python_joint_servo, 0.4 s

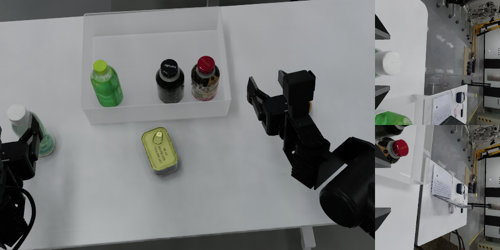R joints -24 -50 45 -103 -62 15 -28, 588 -219 194, 91 16 -37, 18 -98 0, 55. L joints 4 39 -15 -117 50 26 40, 527 278 187, 92 9 -37, 10 -99 0, 62. Camera 156 -32 992, 40 -3 -92, -6 -100 0
right.servo_j([-0.414, -0.865, 0.778, -1.793, -1.074, 0.263, -0.486])
right.gripper.move(0.055)
left.servo_j([0.066, 0.685, -0.257, -2.051, 0.875, 0.453, 0.694])
left.gripper.move(0.062)

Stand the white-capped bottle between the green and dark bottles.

right.gripper.move(0.056)
left.servo_j([-0.019, 0.643, -0.300, -1.924, 0.837, 0.431, 0.640])
left.gripper.move(0.058)
